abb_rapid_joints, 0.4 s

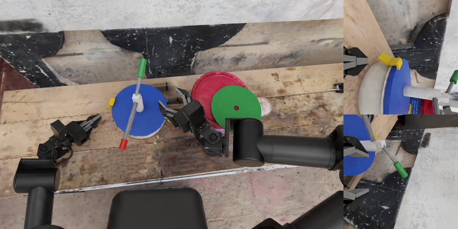R joints 76 -119 -60 -142 -84 1 -44, 429 -37 232, 78 56 -28, 61 -78 14, 62. L joints 21 25 13 -118 16 19 -46, 420 241 43, 69 -67 -27, -69 -72 -1, 0. Camera 151 -4 865, 33 -6 -94, -2 -100 5
T_ROB_R: MoveAbsJ [75.8,-119.4,-59.6,-142.3,-84.1,0.7,-43.8], vmax, fine, tool0;
T_ROB_R: g_MoveTo 61.5;
T_ROB_L: MoveAbsJ [21.2,24.6,13.3,-118.5,16.0,18.8,-45.6], vmax, fine, tool0;
T_ROB_L: g_MoveTo 0.0;

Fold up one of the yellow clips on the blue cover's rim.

T_ROB_R: MoveAbsJ [107.2,-141.2,-59.1,-126.1,-50.0,-22.6,-67.3], vmax, fine, tool0;
T_ROB_R: g_MoveTo 60.9;
